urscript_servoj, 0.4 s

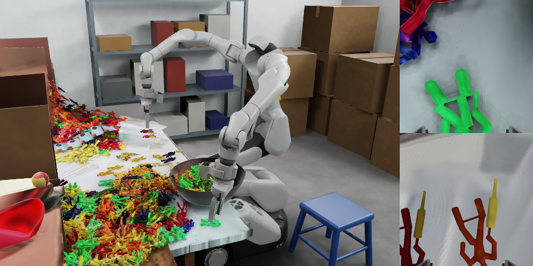R joints 49 -36 -153 -70 -13 53 38, 531 -379 107, 1 -13 -99, 20 97 -13, 50. L joints -33 66 143 -52 -51 12 -59, 490 597 40, 12 -13 -98, -72 -70 0, 55. Camera 975 1743 833, -33 -88 -34, -94 35 0
servoj([0.8544, -0.6364, -2.6719, -1.2253, -0.2197, 0.9304, 0.6652]) # right
rq_move(148) # right
servoj([-0.5698, 1.1574, 2.4981, -0.9000, -0.8911, 0.2067, -1.0225]) # left
rq_move(138) # left

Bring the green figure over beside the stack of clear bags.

rq_move(146) # right
servoj([-0.5146, 1.1321, 2.4807, -0.8653, -0.9156, 0.1900, -1.0114]) # left
rq_move(135) # left
